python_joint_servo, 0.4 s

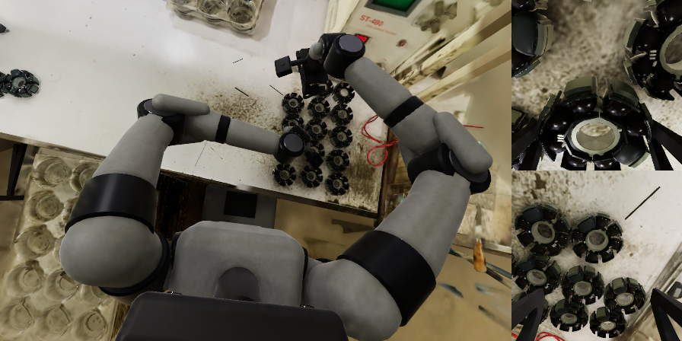R joints -69 40 -66 -93 -9 28 -79, 544 -137 155, 0 -1 -100, 97 26 0, 89. L joints -55 6 -85 -107 -28 60 -78, 350 -128 48, -1 1 -100, -82 58 2, 83. Torso joints 589. Base. Camera 152 15 742, 15 -6 -99, 13 -99 8
right.servo_j([-1.210, 0.704, -1.145, -1.630, -0.155, 0.484, -1.382])
right.gripper.move(0.089)
left.servo_j([-0.957, 0.107, -1.492, -1.866, -0.496, 1.043, -1.359])
left.gripper.move(0.083)
torso.move(0.589)
base.move(0.000, 0.000, 0.000)

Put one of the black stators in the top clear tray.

left.servo_j([-1.149, 0.304, -1.363, -2.108, -0.384, 1.088, -1.460])
left.gripper.move(0.042)
base.move(0.000, 0.000, -0.001)
